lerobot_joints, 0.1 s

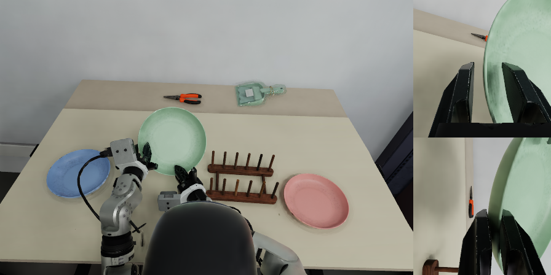R joints -57 -14 63 12 -35 36 -3, 394 93 121, 82 57 -9, 10 2 99, 8. L joints -38 13 17 -20 -33 54 19, 419 189 182, 99 3 -13, 7 -96 29, 25. Camera -66 2 731, 70 2 -72, 6 -100 3
{"right_j1.pos": -57.4, "right_j2.pos": -13.6, "right_j3.pos": 62.9, "right_j4.pos": 12.1, "right_j5.pos": -35.2, "right_j6.pos": 35.8, "right_j7.pos": -2.8, "right_grip.pos": 9, "left_j1.pos": -37.9, "left_j2.pos": 13.0, "left_j3.pos": 17.1, "left_j4.pos": -20.1, "left_j5.pos": -32.9, "left_j6.pos": 54.2, "left_j7.pos": 18.7, "left_grip.pos": 28}

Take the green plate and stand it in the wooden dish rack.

{"right_j1.pos": -57.4, "right_j2.pos": -13.7, "right_j3.pos": 62.9, "right_j4.pos": 12.1, "right_j5.pos": -35.2, "right_j6.pos": 35.9, "right_j7.pos": -2.7, "right_grip.pos": 0, "left_j1.pos": -36.6, "left_j2.pos": 12.7, "left_j3.pos": 20.2, "left_j4.pos": -28.1, "left_j5.pos": -36.7, "left_j6.pos": 60.7, "left_j7.pos": 21.2, "left_grip.pos": 28}
